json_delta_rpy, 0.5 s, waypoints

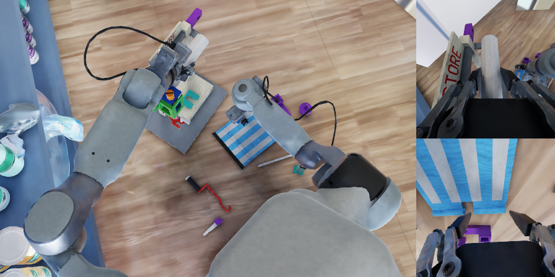R 339 -451 19, -3 -28 -96, 99 -13 0, 86. L 538 -306 365, 21 -66 -72, -98 -17 -14, 43. Camera 116 44 1433, 19 -20 -96, -72 -69 0

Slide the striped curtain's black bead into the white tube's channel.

{"right": {"position": {"x": -1.3, "y": 1.2, "z": -6.3}, "rotation": {"roll": 0.1, "pitch": 0.1, "yaw": -0.1}}, "left": {"position": {"x": 0.3, "y": -0.5, "z": 0.2}, "rotation": {"roll": -0.1, "pitch": 0.0, "yaw": 0.1}, "grip": 0.00}}
